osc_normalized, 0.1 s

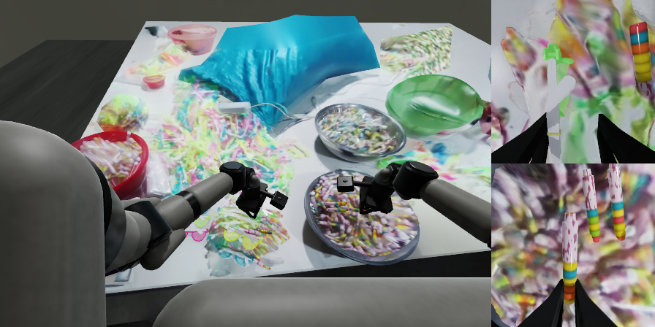R 464 -293 149, 2 8 -100, 97 -25 0, 9. L 506 23 78, -8 -15 -99, -90 43 1, 39. Base. Camera 61 58 757, 70 0 -71, 0 -100 0

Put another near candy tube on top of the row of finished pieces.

[0.004, 0.002, 0.008, 0.000, 0.000, 0.000, 0.94, 0.000, 0.000, 0.000, 0.000, 0.000, 0.000, 0.27, 0.000, 0.000, 0.000]
